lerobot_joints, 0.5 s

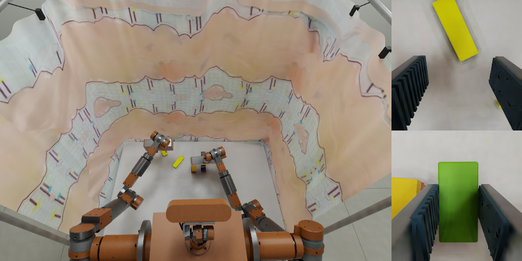R joints 131 -106 -108 -72 -6 95 16, 531 -54 65, 37 4 -93, 11 -99 0, 28. L joints -124 -98 125 -81 -5 100 -36, 604 199 86, 26 0 -97, 0 -100 0, 48. Camera -118 19 1336, 57 -2 -82, -2 -100 1
{"right_j1.pos": 131.5, "right_j2.pos": -106.3, "right_j3.pos": -107.7, "right_j4.pos": -72.0, "right_j5.pos": -6.4, "right_j6.pos": 94.9, "right_j7.pos": 16.1, "right_grip.pos": 31, "left_j1.pos": -124.1, "left_j2.pos": -97.6, "left_j3.pos": 124.7, "left_j4.pos": -80.5, "left_j5.pos": -4.9, "left_j6.pos": 100.3, "left_j7.pos": -35.8, "left_grip.pos": 55}

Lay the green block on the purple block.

{"right_j1.pos": 128.9, "right_j2.pos": -106.8, "right_j3.pos": -108.2, "right_j4.pos": -74.0, "right_j5.pos": -9.9, "right_j6.pos": 95.2, "right_j7.pos": 21.7, "right_grip.pos": 0, "left_j1.pos": -124.1, "left_j2.pos": -97.6, "left_j3.pos": 124.7, "left_j4.pos": -80.5, "left_j5.pos": -4.9, "left_j6.pos": 100.3, "left_j7.pos": -35.8, "left_grip.pos": 54}
